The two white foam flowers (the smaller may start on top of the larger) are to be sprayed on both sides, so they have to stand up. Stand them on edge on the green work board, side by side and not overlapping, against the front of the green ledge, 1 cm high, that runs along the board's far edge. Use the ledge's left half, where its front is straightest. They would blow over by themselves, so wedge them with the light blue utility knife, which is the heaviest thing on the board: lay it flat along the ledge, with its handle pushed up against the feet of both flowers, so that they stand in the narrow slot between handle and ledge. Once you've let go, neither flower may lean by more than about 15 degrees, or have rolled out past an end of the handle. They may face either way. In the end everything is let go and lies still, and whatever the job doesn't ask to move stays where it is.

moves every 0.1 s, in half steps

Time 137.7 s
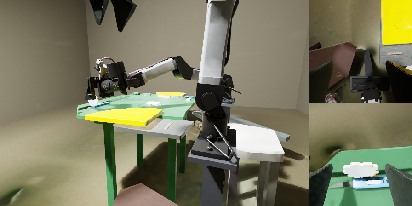C511 R423532474414514549550500587086 L469471380455587518541502591087

R561398457485496507500
R571408436479490508500
R582424448471484492500
R590438465466480479500
R598450499463478463500
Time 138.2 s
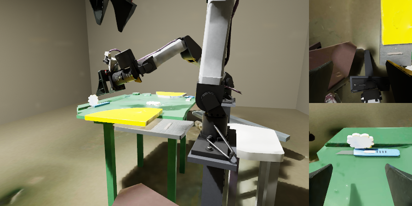C511 R440527466415533541543498590086 L469471380455587518541502591087

R600456516458478455500
R603462532456480447500
R603470540456482445500
R605486538457482441500
R607502534461480437500
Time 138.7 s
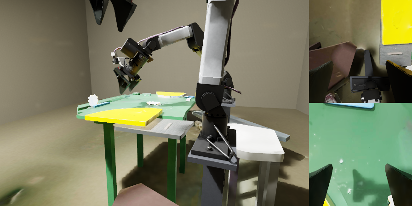C511 R465529478441577525534495594086 L469471380455587518541502591087

R605500532463480439500
R595480531464480445500
R584476528466480446500
R580490528468482446500
R570520521474484448500
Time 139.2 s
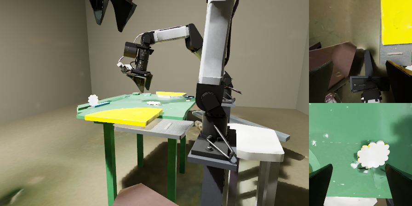C511 R487530489484598507527498596086 L469471380455587518541502591087

R568548519478484446500
R555550510482486453500
R542540505485490463500
R524522502488492479500
R514510501491494489500
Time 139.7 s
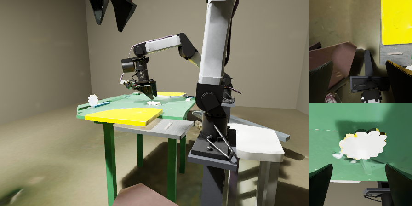C511 R498540492515599500521497598086 L469471380455587518541502591087

R506500500492496495500
R502496500494498498500
hold
R502496500
R502496500
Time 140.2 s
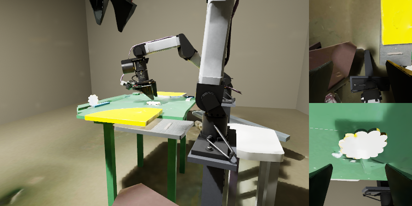C511 R498540492516599498520498598086 L469471380455587518541502591087

R502496500
hold
hold
hold
hold
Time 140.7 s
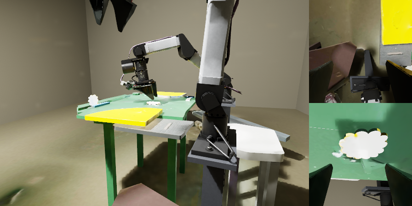C511 R498540492517599497520500598086 L469471380455587518541502591087

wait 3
R492508507
R485520511500502504500
R483530513
R487540511500504500500
R500544506
R504548504502502494500
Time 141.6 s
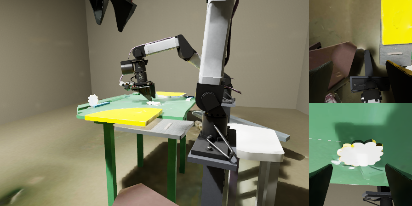C511 R496543494513599496522501598086 L469471380455587518541502591087

R510544501501500492500
R514538501501500490500
R512532501501500492500
R510528501502500494500
R508524501
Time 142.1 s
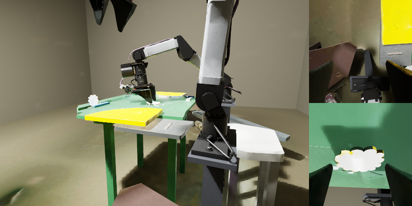C511 R496546494515599496522500598086 L469471380455587518541502591087

R508522501
R508520501
R508518499
R506514500
R504510500
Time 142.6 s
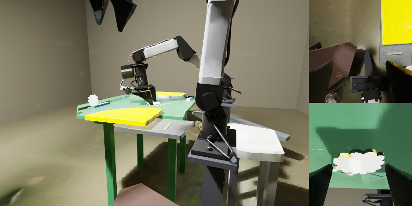C511 R497547494516599496522500598086 L469471380455587518541502591087

R502508500
R502506500
hold
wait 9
R500502500500502498483
R500504500500502498483
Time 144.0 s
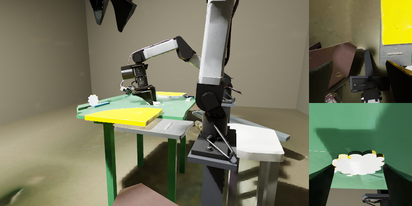C511 R497548494517599497522500598078 L469471380455587518541502591087

R500502500500500498490
R500502500500500500495
R498502500500500500495
R500502500500500500495
R500502500500500500505
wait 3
R486486501501502508500
R474470502503504516500
R468446504506506530500
R464420505509510543500
R458392507512512557500
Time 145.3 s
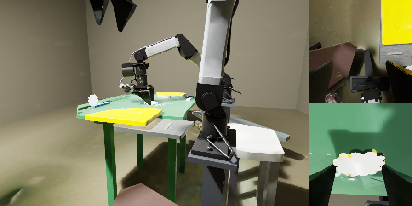C511 R494547495505600498524501597075 L469471380455587518541502591087

R465368509517512561500
R450364506517512567500
R438372501519512567500
R432394501519514565500
R430410503521516561500
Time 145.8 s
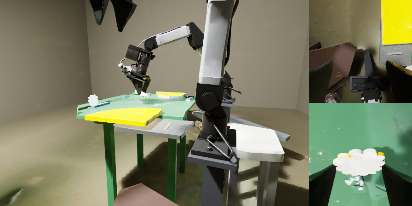C511 R479533495464593509530503595075 L469471380455587518541502591087

R432424505522516556500
R430428507524516556500
R432420507525516558500
R434408509525516558500
R434400509525516560500
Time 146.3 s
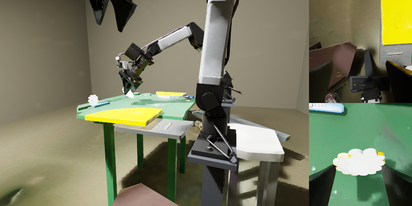C511 R461531494434571523535503594075 L469471380455587518541502591087

R436396509525516560500
R443404510526516556500
R445414510530516552500
R447434510532516548500
R452462508531516540500
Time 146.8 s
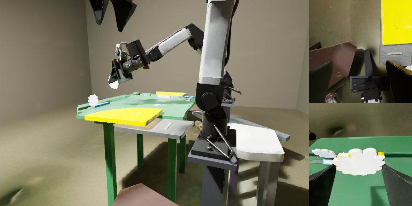C511 R443517493412532536541508591075 L469471380455587518541502591087

R456514507530514524500
R452546506527512514500
R454550507521508506500
R456530507512506505500
R464484505507504510500
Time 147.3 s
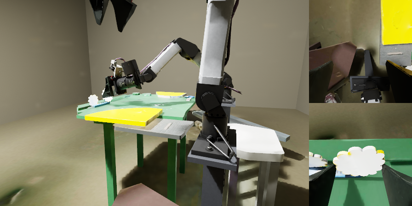C511 R435534494413523543544499590074 L469471380455587518541502591087

R472468506503504510500
R484470505503502508500
R490470503502502506500
R492468503
R492468503
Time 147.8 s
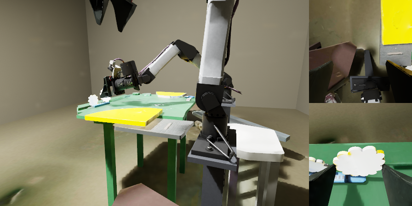C511 R433534493412521544544499590074 L469471380455587518541502591087

R492468503
R492468501
R494468502
R496470502
R496476502
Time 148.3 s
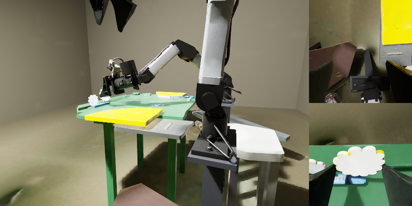C511 R433533494413520544545498589074 L469471380455587518541502591087

R496476500
R498480500
R500484500
R500486500
R500486500
R500486500
R500486498
R500488498
R500488500
R500488500
R500488500
R500488500
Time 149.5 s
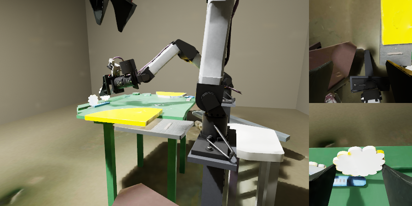C511 R432532494413519545545499589074 L469471380455587518541502591087

R500492500
hold
hold
R500504500
R500504500
R502504500
R500504500
R500504500
R500504500
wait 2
R498494498501500508500
R494486498501498516500
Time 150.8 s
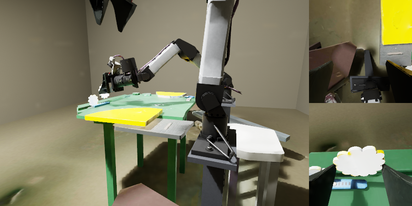C511 R431528493412515544545502589074 L469471380455587518541502591087

R498498500505498514500
R506526504508498503500
R510546501510498497500
R510558501508498493500
R508564501507498489500
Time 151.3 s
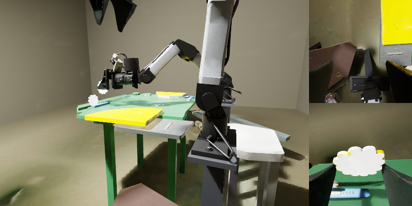C511 R431523494410505544544506590074 L469471380455587518541502591087

R508568501505500490500
R508572501505500490500
R508582501505500488500
R508592501505500486500
R508598503505500484500
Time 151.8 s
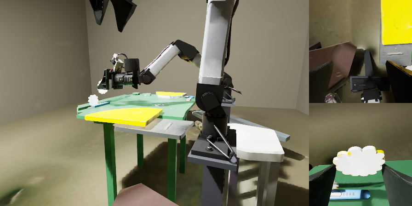C511 R430524494410503544544507589074 L469471380455587518541502591087

R508600503507500483500
R508594503505500486500
R510590501505500486500
R510586501505500486500
R510580503505500486500
